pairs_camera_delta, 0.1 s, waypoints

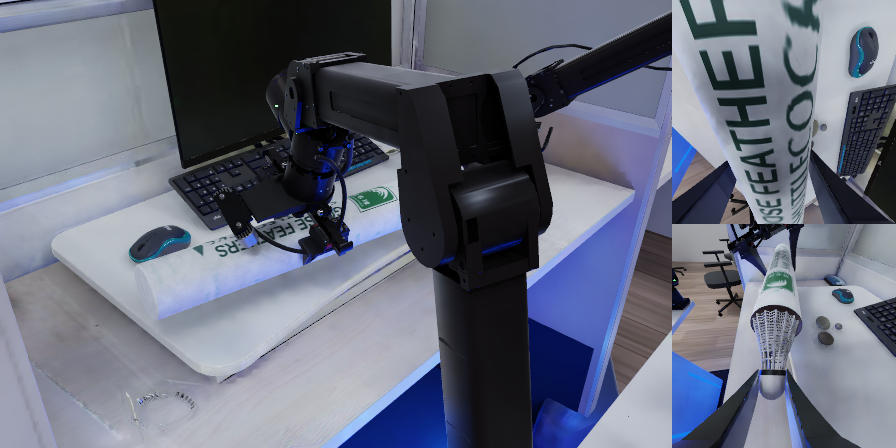R 153 -43 934, -71 65 -25, -61 -40 69, 27. L -52 18 797, -21 65 73, -54 -70 46, 67. Camera 516, 0 -87 -49

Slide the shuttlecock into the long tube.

R: position x=-8 y=+5 z=-1 rotation rx=+0.6 ry=+1.4 rz=+0.5 grip=-2 | L: position x=+1 y=+0 z=+1 rotation rx=-0.4 ry=-0.1 rz=+0.5 grip=-40
